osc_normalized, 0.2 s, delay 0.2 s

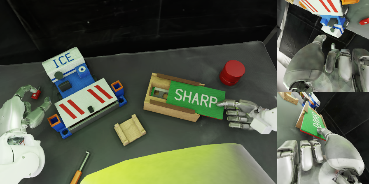R 425 -285 63, 41 91 0, 0 0 100, 7, tips -41 -86 194, -40 -99 193, -25 -78 96, -5 -80 91, 14 -87 81. L 502 297 166, 68 -39 -62, 61 77 19, 37, tips -49 72 197, -47 117 197, -26 76 99, -5 79 94, 13 84 83. Camera 167 43 784, 44 -7 -90, -16 -99 0

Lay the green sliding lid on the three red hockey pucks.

[-0.027, -0.061, -0.003, 0.000, 0.000, 0.000, 1.00, 0.000, 0.000, 0.000, 0.000, 0.000, 0.000, 0.000, 0.000, 0.000, 0.000, 0.000, 0.000, 0.000, 0.000, 0.000, 0.000, 0.000, 0.000, 0.000, 0.000, 0.000, 0.17, 0.000, 0.000, 0.000, 0.000, 0.000, 0.000, 0.000, 0.000, 0.000, 0.000, 0.000, 0.000, 0.000, 0.000, 0.000]
